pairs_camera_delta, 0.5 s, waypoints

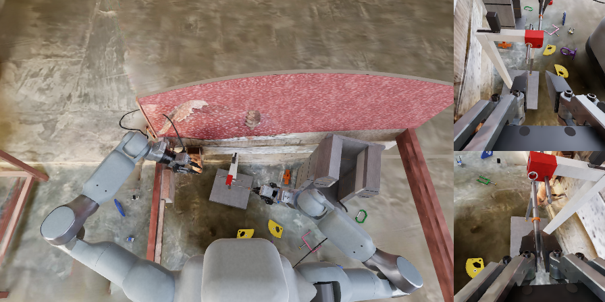R 121 174 1192, -62 -5 78, 25 -96 14, 8. L -119 84 1148, 76 37 54, -16 90 -40, 22. Camera 1549, 0 -40 -91

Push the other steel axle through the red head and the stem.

R: position x=-8 y=-3 z=+1 rotation rx=-0.1 ry=+0.1 rz=+0.0 grip=-8 | L: position x=+0 y=+0 z=+0 rotation rx=+0.0 ry=-0.1 rz=-0.1 grip=+1
